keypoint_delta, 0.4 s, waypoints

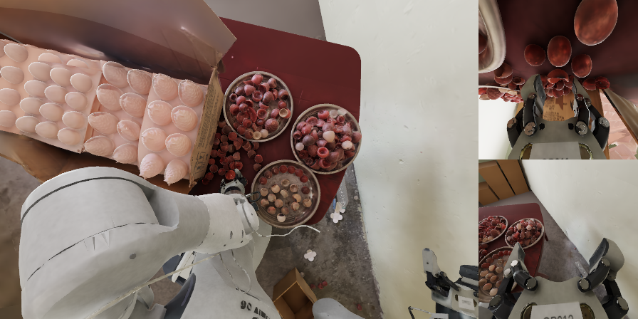R 501 407 -237, 28 29 91, 95 2 -30, 126. L -30 671 -94, -9 94 33, -89 8 -46, 54. Camera 704, 0 100 -4, 100 0 0

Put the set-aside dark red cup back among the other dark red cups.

L499509503497500498504500502
